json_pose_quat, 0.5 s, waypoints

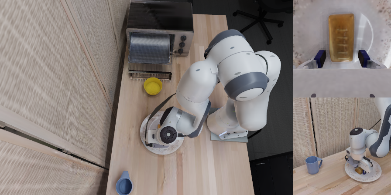R 334 103 28, 1 -19 -98, -100 -8 1, 70. Camera 408 351 1084, 3 -42 -91, -100 -6 0
{"arm": {"position": [0.334, 0.103, 0.028], "rotation": [0.067, 0.732, -0.675, 0.067], "gripper": 0.070}}

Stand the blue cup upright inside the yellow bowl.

{"arm": {"position": [0.367, 0.139, 0.101], "rotation": [0.059, 0.736, -0.671, 0.067], "gripper": 0.066}}
